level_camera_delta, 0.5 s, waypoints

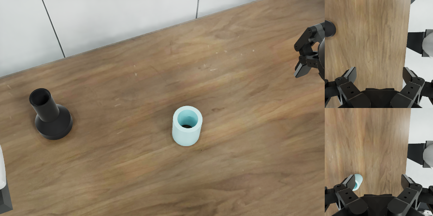R 233 511 283, 0 100 4, 37 4 -93, 85. L -238 520 103, -1 100 1, 36 1 -93, 85. Camera 827, 0 89 46, 100 0 0

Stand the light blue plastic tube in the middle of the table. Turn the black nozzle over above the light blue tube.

R491528516497500507500 L500500500500417500500
